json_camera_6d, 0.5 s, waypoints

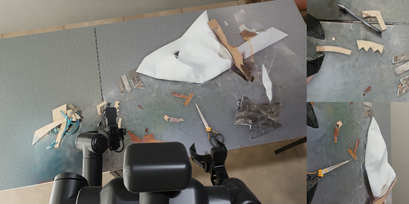R 229 174 1166, -11 -55 83, 99 -12 5, 95. L -182 144 1300, -5 -3 100, 99 -10 5, 30. Camera 1297, 0 -38 -93
{"right": {"position": [0.229, 0.174, 1.166], "rotation": [-0.073, -0.825, -0.561, 0.991, -0.124, 0.054], "gripper": 0.095}, "left": {"position": [-0.182, 0.144, 1.300], "rotation": [-0.099, -0.995, -0.031, 0.994, -0.100, 0.049], "gripper": 0.030}}

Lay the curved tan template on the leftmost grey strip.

{"right": {"position": [0.229, 0.174, 1.166], "rotation": [-0.073, -0.825, -0.561, 0.991, -0.124, 0.054], "gripper": 0.095}, "left": {"position": [-0.182, 0.146, 1.328], "rotation": [-0.097, -0.995, -0.031, 0.994, -0.099, 0.049], "gripper": 0.029}}
